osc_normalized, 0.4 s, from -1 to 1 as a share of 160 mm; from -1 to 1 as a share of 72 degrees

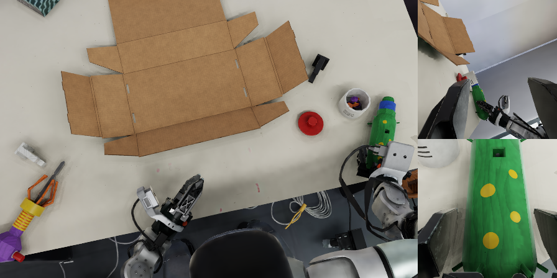R 208 -388 23, 70 -38 -60, -48 -88 -1, 69. L 227 23 100, 64 -74 21, -36 -5 93, 51. Camera 76 37 933, 27 -6 -96, -23 -97 0

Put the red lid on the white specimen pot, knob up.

[-0.002, 0.005, 0.005, -0.002, 0.001, -0.001, -0.73, 0.000, 0.000, 0.000, 0.000, 0.000, 0.000, -0.30]
